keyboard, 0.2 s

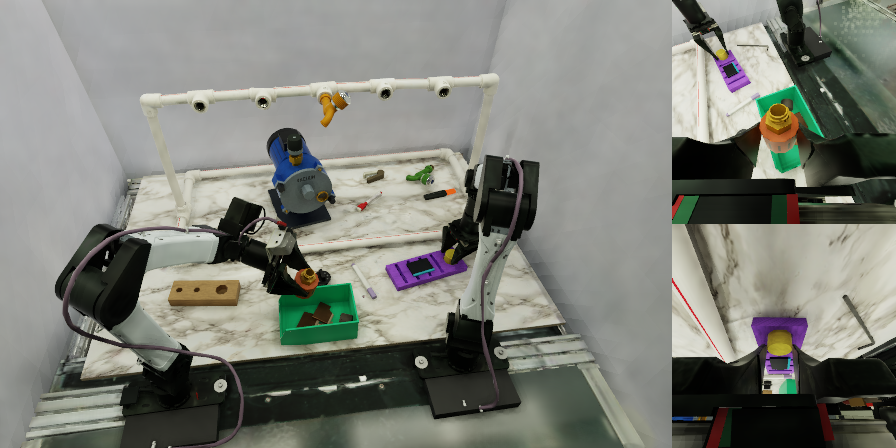R 311 846 759, -1 100 -1, 35 0 -94, 37. L -69 744 588, 94 30 -19, -22 7 -97, 52. Camera 886, 0 70 72, 100 0 0

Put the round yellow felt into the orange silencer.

R> r4 s1 x37 L> a12 w13 k7 q4 x41
